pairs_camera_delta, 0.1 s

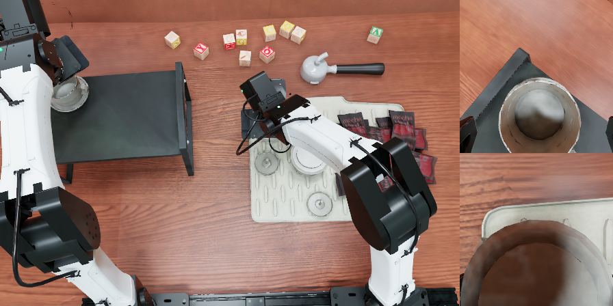R 97 -71 928, 3 -6 100, 100 -4 -3, 93. L -359 -161 765, -34 -10 94, 76 -62 21, 89. Camera 895, -3 -35 -94

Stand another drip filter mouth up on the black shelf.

R: position x=+1 y=+0 z=+0 rotation rx=+0.1 ry=+0.0 rz=+0.0 grip=-41 | L: position x=+0 y=+0 z=+0 grip=+1
